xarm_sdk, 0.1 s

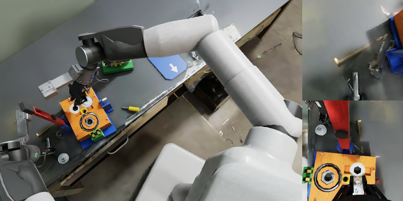R 578 -81 127, 22 44 -87, 90 -43 1, 17. L 596 131 19, 10 -10 -99, -72 -70 0, 28. Camera 193 22 965, 16 -28 -95, -87 -49 0
right.set_servo_cartesian([578.4, -81.0, 126.8, 179.0, -29.5, 64.9])
right.set_gripper_position(200)
left.set_servo_cartesian([595.9, 130.9, 19.1, -180.0, -8.1, -45.8])
left.set_gripper_position(337)

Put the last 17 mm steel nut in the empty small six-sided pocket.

right.set_servo_cartesian([589.6, -65.2, 102.9, 180.4, -30.3, 60.2])
right.set_gripper_position(0)
left.set_servo_cartesian([595.9, 131.5, 19.0, -179.9, -8.0, -45.9])
left.set_gripper_position(330)
